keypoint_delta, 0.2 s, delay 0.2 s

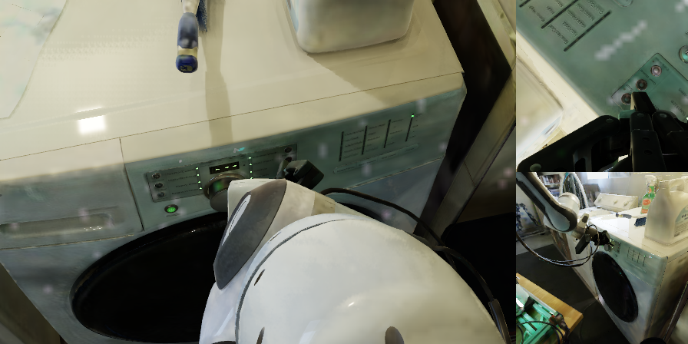R 39 763 419, 15 52 84, -64 70 -32, 0. Camera 748, 0 88 48, 100 0 0

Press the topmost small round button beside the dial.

R507504514506500497506500497
